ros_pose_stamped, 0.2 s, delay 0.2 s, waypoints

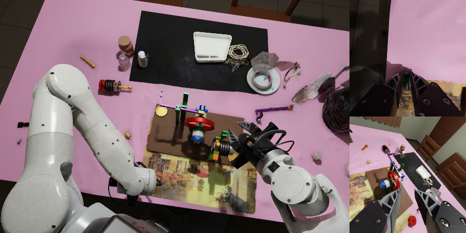R 404 -60 306, 44 62 -65, 89 -23 39, 27. L 109 152 23, -10 18 -98, 89 46 0, 11. Camera 152 -5 960, 28 17 -95, 53 -85 0
right_pose: {position: {x: 0.4039, y: -0.0604, z: 0.3059}, orientation: {x: -0.666, y: -0.616, z: -0.411, w: 0.089}}
right_gripper: {position: 0.0266}
left_pose: {position: {x: 0.1088, y: 0.1515, z: 0.0233}, orientation: {x: -0.518, y: -0.849, z: -0.052, w: 0.089}}
left_gripper: {position: 0.0108}

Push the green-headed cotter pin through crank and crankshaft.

right_pose: {position: {x: 0.4043, y: -0.0613, z: 0.3063}, orientation: {x: -0.667, y: -0.614, z: -0.412, w: 0.091}}
right_gripper: {position: 0.0258}
left_pose: {position: {x: 0.1094, y: 0.1515, z: 0.0375}, orientation: {x: -0.515, y: -0.851, z: -0.051, w: 0.089}}
left_gripper: {position: 0.0000}
